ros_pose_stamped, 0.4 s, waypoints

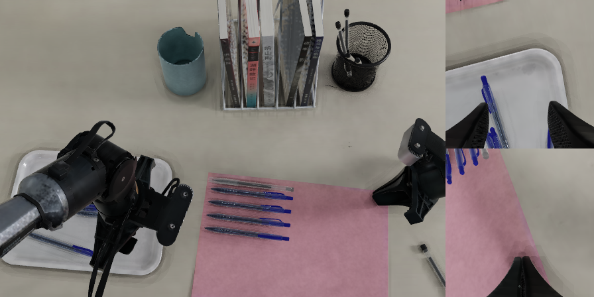R 288 -241 14, -5 69 -72, 80 -40 -44, 0. L 216 147 78, -5 0 -100, -94 33 5, 49. Camera 3 -4 853, 40 2 -92, 1 -100 -2
right_pose: {position: {x: 0.2879, y: -0.2408, z: 0.0145}, orientation: {x: -0.825, y: -0.424, z: -0.147, w: 0.344}}
right_gripper: {position: 0.0000}
left_pose: {position: {x: 0.2160, y: 0.1470, z: 0.0780}, orientation: {x: 0.577, y: -0.816, z: -0.014, w: 0.019}}
left_gripper: {position: 0.0486}

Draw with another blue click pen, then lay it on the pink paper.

right_pose: {position: {x: 0.2869, y: -0.2426, z: 0.0102}, orientation: {x: -0.828, y: -0.426, z: -0.141, w: 0.336}}
left_pose: {position: {x: 0.2095, y: 0.2225, z: 0.0978}, orientation: {x: 0.569, y: -0.822, z: -0.014, w: 0.012}}
left_gripper: {position: 0.0565}
